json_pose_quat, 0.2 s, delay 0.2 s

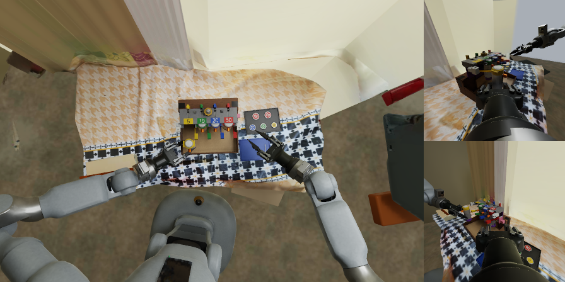R 507 -179 168, 49 80 -35, 85 -53 -1, 45. L 436 61 109, 63 -68 -37, -74 -68 0, 38. Camera 364 -40 1082, 10 2 -99, 18 -98 0
{"right": {"position": [0.507, -0.179, 0.168], "rotation": [0.280, -0.718, -0.397, -0.499], "gripper": 0.045}, "left": {"position": [0.436, 0.061, 0.109], "rotation": [0.225, 0.757, -0.334, 0.515], "gripper": 0.038}}

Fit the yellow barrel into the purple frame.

{"right": {"rotation": [0.280, -0.717, -0.397, -0.499], "gripper": 0.046}, "left": {"position": [0.457, 0.064, 0.109], "rotation": [0.224, 0.757, -0.334, 0.515], "gripper": 0.000}}
